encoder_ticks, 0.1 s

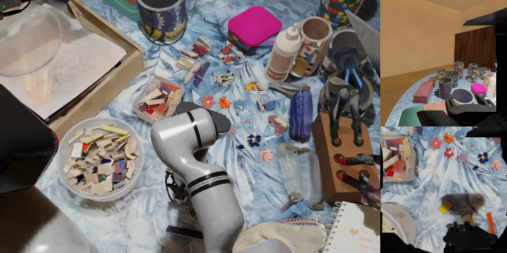R joints 45 115 -124 -83 -139 -95 -136, 269 -93 19, 0 -1 -100, 28 -96 1, 22. L joints 10 -122 56 105 103 61 -119, 426 311 241, 92 -29 -27, -30 -95 1, 62. Camera 70 -263 959, 31 27 -91, 65 -76 0
2563,3352,634,1105,463,973,497,22,2157,665,2685,3239,3224,2746,689,62

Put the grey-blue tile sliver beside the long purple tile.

2554,3351,631,1106,460,984,495,17,2157,665,2685,3239,3224,2746,689,62
